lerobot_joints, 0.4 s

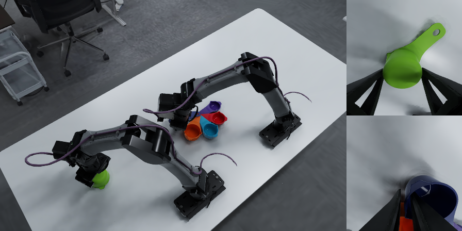R joints 53 124 90 -47 2 14, 271 120 29, 13 10 -99, 63 -77 0, 18. L joints 42 120 87 -57 0 18, 291 492 39, 0 0 -100, 41 -91 0, 73. Camera -193 520 1059, 42 -35 -84, -62 -78 1
{"right_j1.pos": 53.2, "right_j2.pos": 123.7, "right_j3.pos": 89.8, "right_j4.pos": -46.9, "right_j5.pos": 2.4, "right_j6.pos": 13.6, "right_grip.pos": 20, "left_j1.pos": 41.8, "left_j2.pos": 120.1, "left_j3.pos": 87.1, "left_j4.pos": -56.8, "left_j5.pos": 0.0, "left_j6.pos": 18.0, "left_grip.pos": 82}

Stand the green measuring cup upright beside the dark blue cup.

{"right_j1.pos": 53.0, "right_j2.pos": 121.0, "right_j3.pos": 94.6, "right_j4.pos": -53.8, "right_j5.pos": 2.5, "right_j6.pos": 13.5, "right_grip.pos": 22, "left_j1.pos": 41.9, "left_j2.pos": 117.0, "left_j3.pos": 94.4, "left_j4.pos": -67.2, "left_j5.pos": 0.0, "left_j6.pos": 18.0, "left_grip.pos": 78}
